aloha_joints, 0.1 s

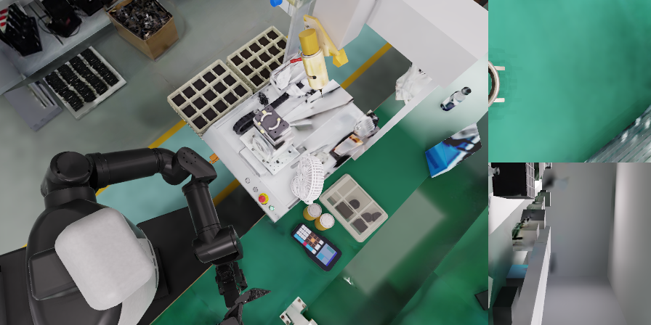R joints 47 -23 -6 -146 -17 -6 -8, 388 -239 369, 98 11 14, 11 -99 0, 92. L joints 125 171 92 -99 44 64 -8, 265 -185 31, -4 -47 -88, -100 7 0, 45. Camera 335 -94 1227, 10 30 -95, 94 -33 0
[2.186, 2.993, 1.603, -1.725, 0.763, 1.124, -0.140, 0.48, 0.817, -0.394, -0.098, -2.555, -0.298, -0.101, -0.146, 1.00]

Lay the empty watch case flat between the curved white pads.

[2.186, 2.993, 1.603, -1.726, 0.763, 1.125, -0.140, 0.35, 0.817, -0.394, -0.098, -2.555, -0.298, -0.101, -0.146, 1.00]
